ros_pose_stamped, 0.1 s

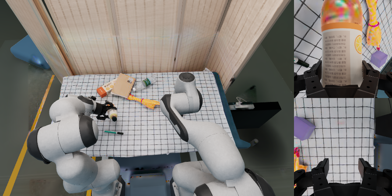R 346 -188 299, 2 -1 -100, -100 2 -2, 50. L 431 229 159, 15 -66 -74, 59 -54 60, 60. Camera -163 -13 1219, 56 0 -83, -1 -100 -1
right_pose: {position: {x: 0.3459, y: -0.1878, z: 0.2993}, orientation: {x: -0.701, y: 0.713, z: -0.009, w: 0.003}}
right_gripper: {position: 0.0500}
left_pose: {position: {x: 0.4305, y: 0.2292, z: 0.1594}, orientation: {x: 0.875, y: 0.321, z: -0.046, w: 0.360}}
left_gripper: {position: 0.0601}

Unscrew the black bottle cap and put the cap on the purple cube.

right_pose: {position: {x: 0.3526, y: -0.1593, z: 0.2965}, orientation: {x: -0.692, y: 0.722, z: -0.006, w: 0.001}}
left_pose: {position: {x: 0.4271, y: 0.2024, z: 0.1643}, orientation: {x: 0.838, y: 0.376, z: -0.084, w: 0.386}}
left_gripper: {position: 0.0206}
